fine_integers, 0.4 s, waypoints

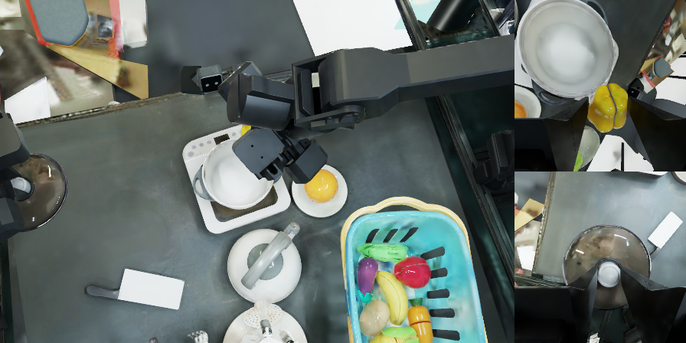R -139 -299 188, -4 22 -98, 97 22 1, 23. L -151 50 139, -34 -33 -88, -76 -45 46, 43. Camera 119 -29 781, -30 9 -95, 27 96 1
-13871,-29911,18840,-18476,-23233,-2187,2306,-15066,4961,13866,23308,-12900,-2011,4311

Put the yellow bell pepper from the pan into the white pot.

-13864,-29922,18838,-18478,-23236,-2186,1605,-11321,-236,13330,25834,-10348,-3924,3805
